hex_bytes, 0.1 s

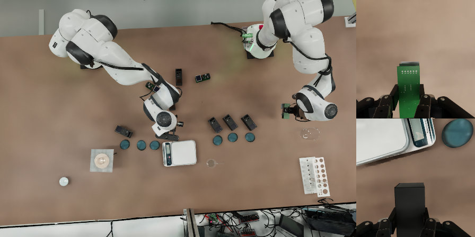R -28 1436 128, 9 100 4, -99 8 14, 44. L 636 1420 200, -10 99 13, 99 11 -4, 35. Camera 1525, 0 99 11, 100 0 0

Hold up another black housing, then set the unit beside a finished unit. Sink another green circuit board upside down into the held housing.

8138047FB8597E97C4F387B97907EC83C814846FFF
